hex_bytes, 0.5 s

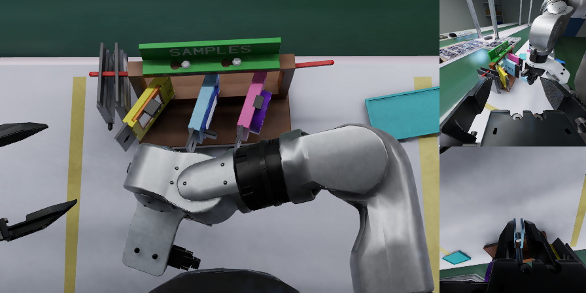R -58 786 105, 1 100 -2, -95 2 31, 15. L -179 660 127, 89 25 39, 40 1 -92, 82. Camera 847, -1 98 22, 100 1 0

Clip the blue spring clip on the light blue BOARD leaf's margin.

8078048018067F8800FFF7FD8077FA8048137F1001
